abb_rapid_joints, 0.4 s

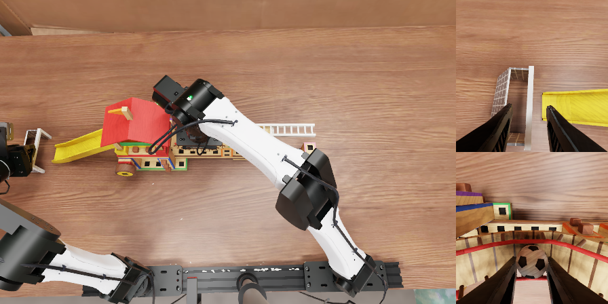R joints 48 133 129 -82 3 50, 324 97 124, 10 4 -99, -2 -100 -4, 29. L joints 56 108 71 -24 37 47, 327 554 101, 71 -2 -70, -2 -100 2, 37. Camera 27 32 872, 34 0 -94, -2 -100 -1
T_ROB_R: MoveAbsJ [48.3,133.3,128.8,-82.1,2.5,50.1], vmax, fine, tool0;
T_ROB_R: g_MoveTo 28.5;
T_ROB_L: MoveAbsJ [56.0,108.1,70.5,-24.0,36.8,46.9], vmax, fine, tool0;
T_ROB_L: g_MoveTo 37.2;

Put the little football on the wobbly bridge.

T_ROB_R: MoveAbsJ [48.3,133.3,128.7,-81.7,2.3,50.1], vmax, fine, tool0;
T_ROB_R: g_MoveTo 40.0;
T_ROB_L: g_MoveTo 37.4;
